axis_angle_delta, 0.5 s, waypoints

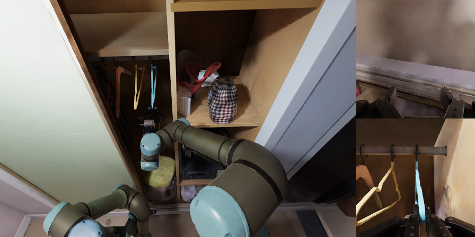R 540 83 1365, 98 0 21, 0 -100 0, 9. L 341 218 249, 25 -31 -92, -2 94 -33, 70. Camera -122 -42 1962, 69 0 -73, -3 -100 -2

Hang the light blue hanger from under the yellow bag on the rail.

right position: -0.1 -0.1 -0.1; rotation: 0.88 0.41 -0.22 0.1; gripper: 4.4
left position: 0.0 0.0 0.0; rotation: -0.03 -0.94 0.35 0.1; gripper: 7.0
